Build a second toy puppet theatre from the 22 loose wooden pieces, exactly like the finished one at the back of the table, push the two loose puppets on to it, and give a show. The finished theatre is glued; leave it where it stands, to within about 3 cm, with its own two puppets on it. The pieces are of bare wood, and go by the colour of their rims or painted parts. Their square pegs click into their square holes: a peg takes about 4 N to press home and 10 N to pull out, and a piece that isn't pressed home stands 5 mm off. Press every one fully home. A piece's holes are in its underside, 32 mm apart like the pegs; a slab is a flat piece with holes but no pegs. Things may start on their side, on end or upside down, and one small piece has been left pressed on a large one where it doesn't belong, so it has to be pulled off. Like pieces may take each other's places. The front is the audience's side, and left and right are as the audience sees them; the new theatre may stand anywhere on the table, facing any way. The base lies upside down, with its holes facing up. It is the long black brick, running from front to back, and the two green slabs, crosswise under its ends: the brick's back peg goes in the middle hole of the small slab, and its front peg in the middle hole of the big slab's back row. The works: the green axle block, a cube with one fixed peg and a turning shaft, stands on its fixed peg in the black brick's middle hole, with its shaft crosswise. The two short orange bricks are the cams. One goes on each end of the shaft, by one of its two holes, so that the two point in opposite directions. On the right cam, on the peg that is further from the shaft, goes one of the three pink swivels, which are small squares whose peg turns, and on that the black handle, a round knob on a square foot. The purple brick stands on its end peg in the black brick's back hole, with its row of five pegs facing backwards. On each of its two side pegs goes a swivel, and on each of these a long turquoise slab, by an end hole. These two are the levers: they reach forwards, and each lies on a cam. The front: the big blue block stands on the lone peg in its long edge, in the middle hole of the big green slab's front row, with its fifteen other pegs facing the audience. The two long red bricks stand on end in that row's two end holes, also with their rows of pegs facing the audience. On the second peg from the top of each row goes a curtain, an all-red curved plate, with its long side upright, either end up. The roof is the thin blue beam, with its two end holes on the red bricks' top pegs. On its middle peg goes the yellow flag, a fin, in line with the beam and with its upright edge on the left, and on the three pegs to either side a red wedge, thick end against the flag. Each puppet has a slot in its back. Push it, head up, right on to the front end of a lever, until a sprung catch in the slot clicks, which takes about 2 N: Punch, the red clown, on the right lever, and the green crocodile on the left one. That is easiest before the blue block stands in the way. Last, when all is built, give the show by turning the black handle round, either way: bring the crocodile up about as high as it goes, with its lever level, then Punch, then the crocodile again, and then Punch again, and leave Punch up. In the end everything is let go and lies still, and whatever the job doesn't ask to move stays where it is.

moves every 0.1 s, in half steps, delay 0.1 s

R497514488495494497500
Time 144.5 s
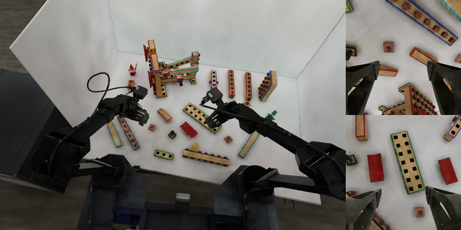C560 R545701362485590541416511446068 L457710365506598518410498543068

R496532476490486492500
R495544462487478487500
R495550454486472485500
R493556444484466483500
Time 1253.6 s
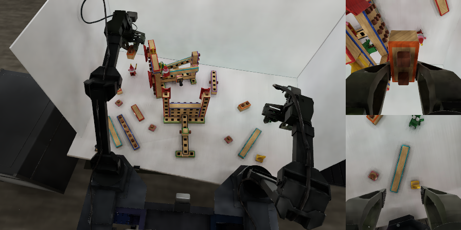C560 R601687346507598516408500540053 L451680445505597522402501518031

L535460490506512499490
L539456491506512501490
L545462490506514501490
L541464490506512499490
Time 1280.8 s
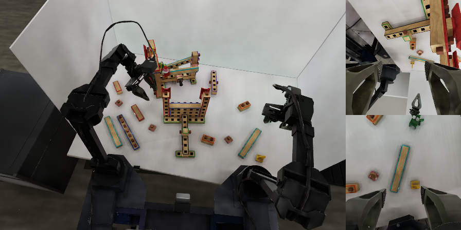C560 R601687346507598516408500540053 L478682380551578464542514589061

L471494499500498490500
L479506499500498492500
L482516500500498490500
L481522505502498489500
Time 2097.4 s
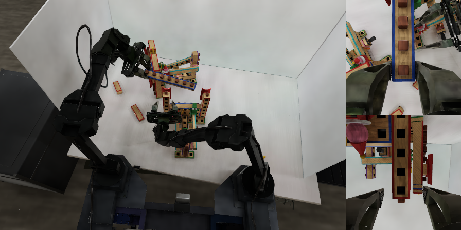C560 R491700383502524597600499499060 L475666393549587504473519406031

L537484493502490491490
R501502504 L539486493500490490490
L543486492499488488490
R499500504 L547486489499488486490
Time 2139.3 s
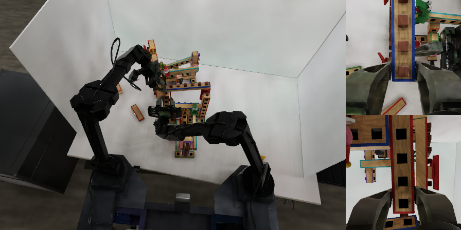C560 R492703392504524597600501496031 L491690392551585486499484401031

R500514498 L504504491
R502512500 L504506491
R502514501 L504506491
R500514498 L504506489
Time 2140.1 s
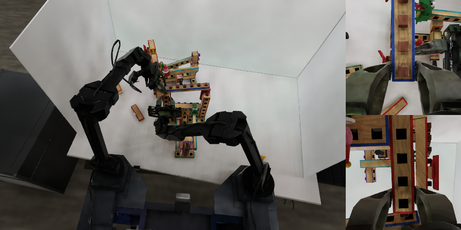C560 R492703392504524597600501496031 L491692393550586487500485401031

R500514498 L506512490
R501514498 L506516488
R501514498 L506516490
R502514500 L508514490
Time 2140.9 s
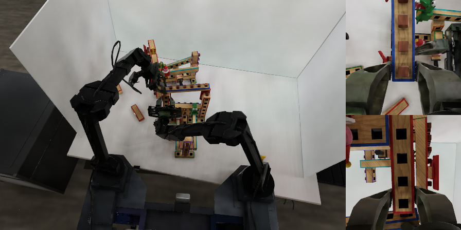C560 R492703392504524597600501496031 L491693393551585488499486401031

R500512500
R502512500
R500512498
R502512500 L500508500499502502490
R502512500 L499518496497506503490
R502514500 L506514490497506503490
R501514498 L512510483
R500514498 L515508478
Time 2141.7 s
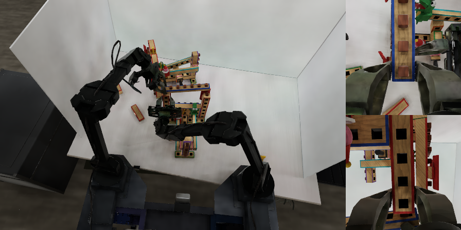C560 R492703392504524597600501496031 L491693393551585487499485401031

R500512500 L519506477
R502514500 L524508472
R502514501 L528506469496504501490
R502512500 L525506467
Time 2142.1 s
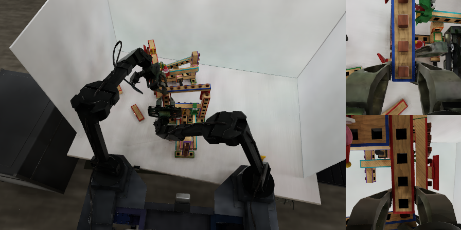C560 R492703392504524597600501496031 L493693392550586487500486401031

R502514500 L525504465496504501490
R500512500 L526502469496506501490
R502514500 L524502470497508503490
R500514500 L524502472496508507490
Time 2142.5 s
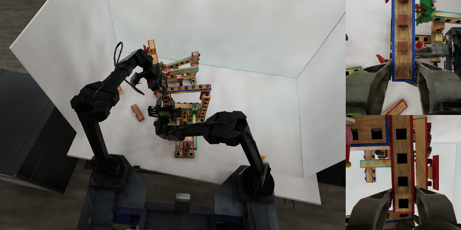C560 R492703392504524597600501496031 L493694392550586489501486401031

R502516500 L524504472496508509490
R500510500 L522506472494508512490
R500514500 L522510472493508512490
R501516498 L521510475493508512490
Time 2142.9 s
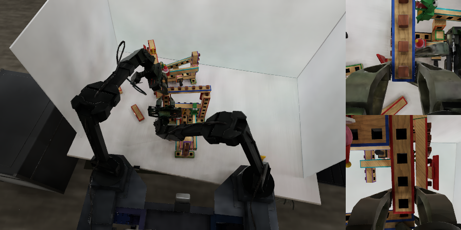C560 R492703392504524597600501496031 L493694392545589489502487401031

R500512498 L521510475493508512490
R502512500 L520512473493508512490
R500512498 L519512475494508512490
R502512500 L519510477496510507490
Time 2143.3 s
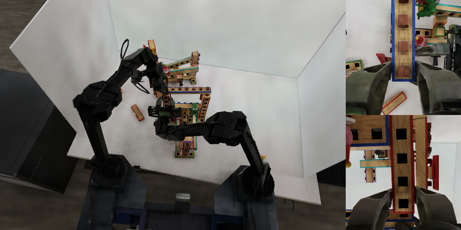C560 R492703392504524597600501496031 L493694392540591489502487401031

R502514500 L517510476495512505490
R502512500 L517510476494514501490
R500512498 L517508477494514501490
R500512498 L515510476494514501490
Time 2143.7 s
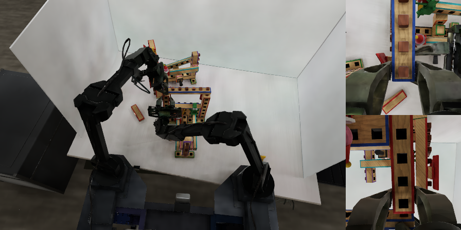C560 R492703392504524597600501496031 L493694392538592488501487401031

R502512500 L513508478496514501490
R502512500 L513508478496514501490
R502514500 L513508478496512501490
R502512500 L513506476500512500490
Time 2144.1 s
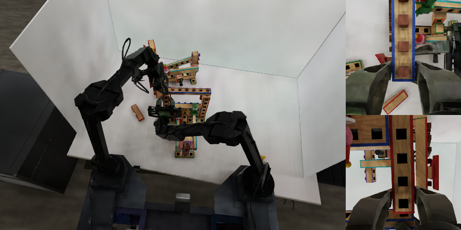C560 R492703392504524597600501496031 L493694392537592487498487401031

R502514500 L513506474506510501490
R502514500 L513504474510508500490
R502512500 L513508476513508501490
R500512500 L511506477513506501490
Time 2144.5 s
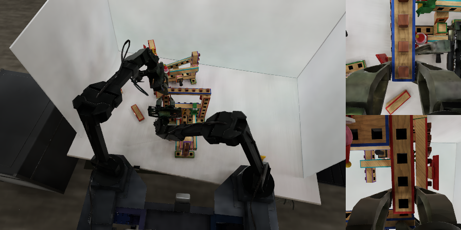C560 R492703392504524597600501496031 L493694392538592491497492400031

R500512498 L511508477513506501490
R500512498 L508508480511506502490
R500514500 L507510484509504502490
R502514500 L503512485509504502490
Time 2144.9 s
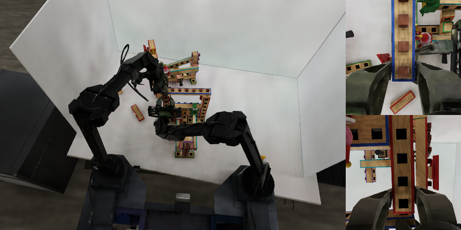C560 R492703392504524597600501496031 L493694392538592499498500400031

R501512498 L500512490509502502490
R502512500 L501516487
R502514500 L498526484497504505490
R502512500 L498532482493504506490
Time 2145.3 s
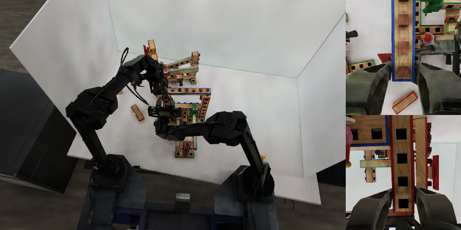C560 R492703392504524597600501496031 L493695392539592504499505400031

R502512500 L497538480493506506490
R500512500 L496538482493504506490
R502512500 L495542481492504508490
R502514500 L495546479490506509490
R502512500 L495546479490506509490
R502514500 L493544479492506508490
R502512500 L495544481492504508490
R502512500 L495544479492506508490
R502514500 L498530484495504503490
R502514500 L501518487496504501490
R502514500 L504508493500504500490
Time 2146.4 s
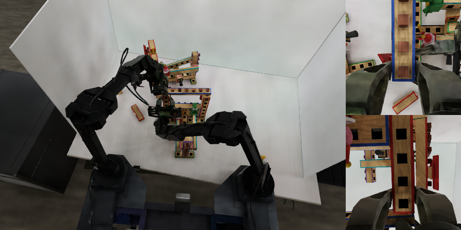C560 R492703392504524597600501496031 L493695392539592505499505400031

R500512500 L505502497501502498490
R502512500 L503504497
R500514500 L501506498
R502512500 L503506495
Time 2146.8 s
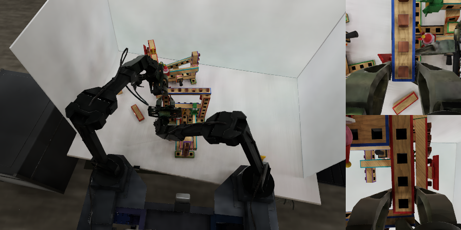C560 R492703392504524597600501496031 L493695392539592505499505400031

R502512500 L503504497
R501512498 L503506495
R502514500 L503504497
R500512500 L503506495
R502512500 L503504497
R500514498 L503506495
R500512500 L503504495
R502514500 L503504495
R504514499 L503504495
R502514500 L503504497
R500514498 L503506495
R500512498 L501506496
R502512500 L503504497
R502512500 L503504495
R502512500 L503504495
R502514500 L503506497
R500514500 L503504497
R500512500 L503506497500502502490
R502512501 L501506498499502506490
R500514498 L501510496498502509490
R502512501 L501518496496502509490
R500514498 L499516494497504507490
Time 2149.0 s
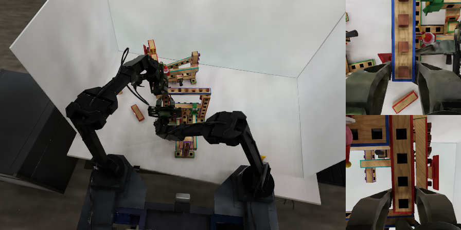C560 R492703392504524597600501496031 L493695392538592505500505400031

R502514500 L501516496499506504490
R502512500 L501518494499508504490
R502514500 L501516496499508504490
R500510500 L501518494497508505490
R502512500 L501516494499508504490
R502514500 L503516493499510504490
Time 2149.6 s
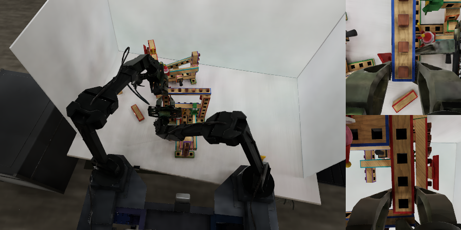C560 R492703392504524597600501496031 L493695392537593504499504400031

R500512498 L500516498499510504490
R502514500 L501518494499510504490
R502512500 L501516494501510506490
R500512498 L501520494499510506490
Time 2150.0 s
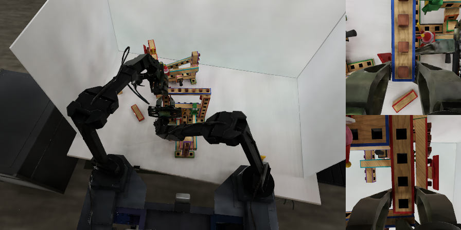C560 R492703392504524597600501496031 L493695392537593503498504400031

R500514498 L503516493501512504490
R502512500 L500518492499510506490
R502514500 L501516494499508506490
R502512500 L501516494499508506490
R502514500 L501514494501506504490
R502512500 L503514493501506506490
R502514500 L501516494501506506490
R502514500 L501516494501504506490
R500514498 L502514491499504504490
R502512500 L498516492499504504490
R502512500 L500516492
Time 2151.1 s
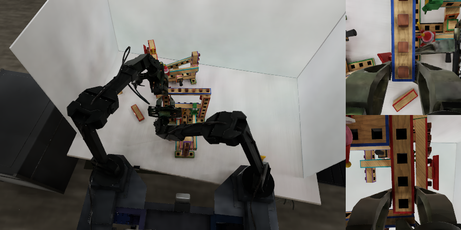C560 R492703392504524597600501496031 L493695392536593503498504400031

R502512500 L501514494501502504490
R500514498 L500514492
R500514498 L498516492499502506490
R502512500 L500514492
R500512500 L501514494
R502514500 L501514494499504504490
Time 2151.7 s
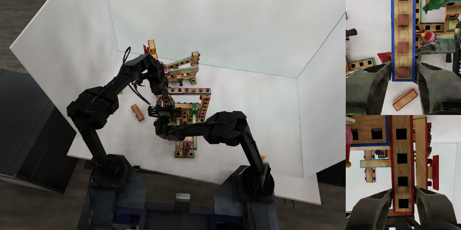C560 R492703392504524597600501496031 L493695392535593504499505400031

R500512500 L501512494499506504490
R502512500 L501514494499506506490
R502512500 L501514496499506506490
R502514500 L503516493499508506490
R502512500 L501520494497508505490
R502512500 L498524492497508507490
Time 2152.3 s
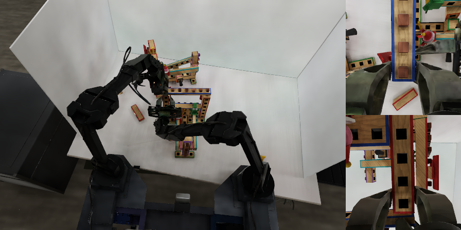C560 R492703392504524597600501496031 L493695392535594504499505400031

R500512500 L499528488496508507490
R502514500 L497534486496508507490
R500512498 L494534485494508508490
R502514500 L494538483492508508490
R502512500 L498522490497508505490
R502514500 L501510494500506502490
R500512498 L503502495502506501490
R500512500 L504496499504506499490
R501514498 L504494499504506499490
R500514498 L506496499504506499490
R502512500 L504496501504506501490
R500512500 L504496499504506499490
R502512500 L504498499504506499490
R502514500 L504496499504506499490
R502514500 L504496499504506501490
R502514500 L504496499504506499490
R504514499 L504496499504506499490
R502514500 L504494501504506499490
R502512500 L504496501504506499490
R502512500 L504496499504506499490
R500514498 L504496499504506501490
R502514500 L504494499504506499490
R500514498 L502498500504506499490
R502512500 L504496501504506499490
R501514498 L504496499504506501490
R502514500 L506496501504506499490
R500514500 L502496500504506501490
R502514500 L504496499504506499490
R502512500 L506496501504506499490
R500514500 L504498501504506499490
R500514498 L504496501504506499490
R502512500 L504496499504506501490
R500512498 L502496501504506499490
R500512498 L504502499500504502490
R502512500 L501506498499502506490
R502514500 L501512496498502509490
R502512500 L500518498498502509490
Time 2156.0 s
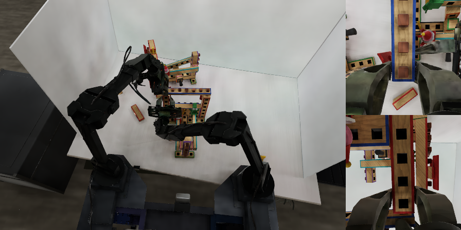C560 R492703392504524597600501496031 L493695392534594504499504400031

R502514500 L501518496497506507490
R502512500 L501518494499508506490
R502512500 L501516496499508506490
R500514498 L501516496499508506490
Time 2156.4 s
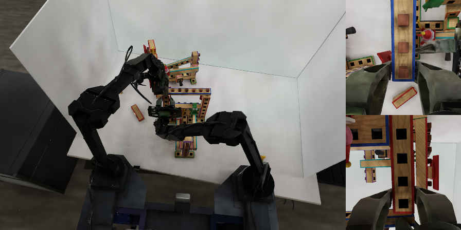C560 R492703392504524597600501496031 L493695392532595503499504400031

R502512500 L499514496499508504490
R502512500 L501514498501510504490
R502514500 L501514496499510504490
R500512500 L501516494499512504490
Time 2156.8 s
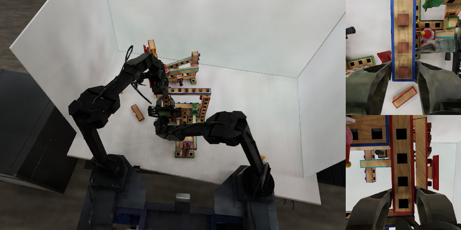C560 R492703392504524597600501496031 L493695392532595503498504400031

R502514500 L501516494499512506490
R502512500 L501514496501514504490
R500512500 L501512496501514504490
R502514500 L501514496501514506490
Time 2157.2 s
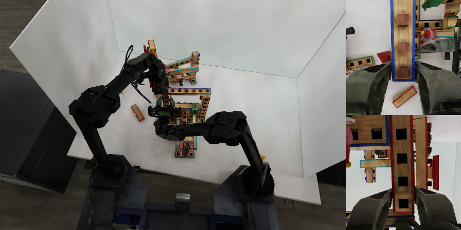C560 R492703392504524597600501496031 L493695392532595502497503400031

R500512498 L501514496501512506490
R502512500 L501514496501508504490
R504514499 L501514494501508504490
R501516498 L501514496501506506490
R500514500 L501512494501506506490
R502514500 L501512494501504506490
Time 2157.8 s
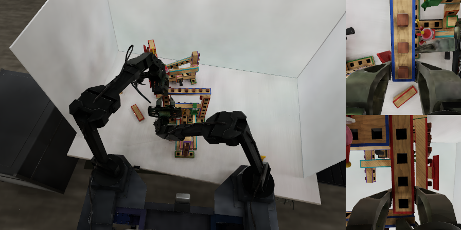C560 R492703392504524597600501496031 L493695392531595502497503400031

R500512498 L501514494501504506490
R500512498 L501514494501502504490
R502512500 L500512492
R502514500 L501512494501500504490
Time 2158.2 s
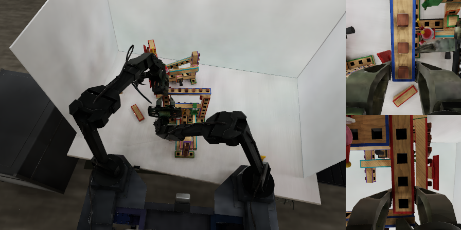C560 R492703392504524597600501496031 L493695392531595503497504400031

R502512500 L498514492
R502514500 L498512492501498504490
R502510500 L498512492
R502512500 L498510492
